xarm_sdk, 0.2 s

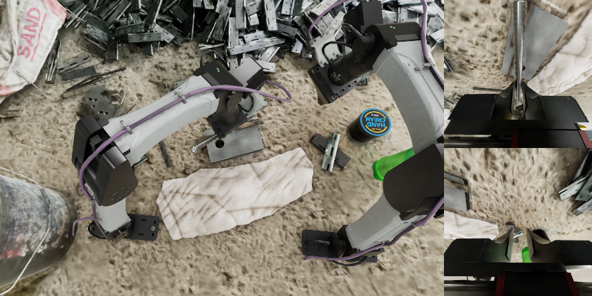R 396 -243 130, 21 18 -96, 64 -77 0, 31. L 283 45 92, 6 -8 -100, -79 -61 0, 16. Camera 57 -3 716, 28 6 -96, 8 -100 -4
right.set_servo_cartesian([396.2, -242.7, 130.5, -179.9, -16.0, 39.7])
right.set_gripper_position(306)
left.set_servo_cartesian([282.9, 44.9, 92.0, 179.9, -5.5, -52.5])
left.set_gripper_position(152)

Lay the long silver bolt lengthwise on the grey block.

right.set_servo_cartesian([395.9, -242.6, 130.3, -179.8, -16.0, 39.7])
right.set_gripper_position(303)
left.set_servo_cartesian([279.8, -10.9, 87.8, 179.5, -8.9, -72.1])
left.set_gripper_position(0)
